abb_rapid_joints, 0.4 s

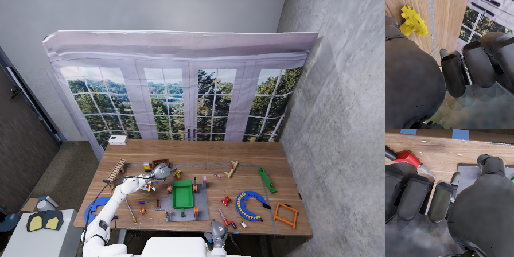R joints -90 -45 -50 -151 -65 -74 -3, 274 -132 66, 19 17 -97, -79 61 -4, 37, tips -74 -138 227, -72 -184 229, -35 -148 128, -15 -150 123, 1 -156 117. L joints 28 45 37 -80 91 -29 29, 632 128 104, 64 -8 -77, 49 -73 48, 80, tips -67 126 221, -69 220 221, -27 155 120, -5 155 118, 13 161 109. Camera -129 -55 1312, 70 1 -71, 1 -100 -1
T_ROB_R: MoveAbsJ [-90.0,-44.9,-50.4,-150.6,-64.9,-73.7,-2.9], vmax, fine, tool0;
T_ROB_R: g_MoveTo 37.0;
T_ROB_R: Set_thumb [-73.8,-138.2,227.4];
T_ROB_R: Set_index [-72.4,-184.3,228.6];
T_ROB_R: Set_middle [-34.6,-147.6,128.1];
T_ROB_R: Set_ring [-14.8,-149.8,122.6];
T_ROB_R: Set_little [1.1,-155.9,117.4];
T_ROB_L: MoveAbsJ [28.0,44.7,37.3,-79.8,90.6,-29.3,28.8], vmax, fine, tool0;
T_ROB_L: g_MoveTo 80.0;
T_ROB_L: Set_thumb [-67.2,125.6,221.1];
T_ROB_L: Set_index [-69.2,220.0,220.6];
T_ROB_L: Set_middle [-27.1,155.1,119.9];
T_ROB_L: Set_ring [-5.1,154.7,117.7];
T_ROB_L: Set_little [13.2,161.0,108.9];

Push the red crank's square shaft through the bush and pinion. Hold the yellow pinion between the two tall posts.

T_ROB_R: MoveAbsJ [-100.3,-36.0,-34.8,-149.6,-57.0,-66.5,-9.4], vmax, fine, tool0;
T_ROB_R: g_MoveTo 39.3;
T_ROB_R: Set_thumb [-73.7,-138.5,227.4];
T_ROB_R: Set_index [-72.2,-183.9,228.6];
T_ROB_L: MoveAbsJ [20.8,38.1,44.9,-72.0,102.1,-26.5,32.9], vmax, fine, tool0;
T_ROB_L: g_MoveTo 82.1;
T_ROB_L: Set_thumb [-67.1,125.9,221.2];
T_ROB_L: Set_index [-69.0,219.5,220.7];
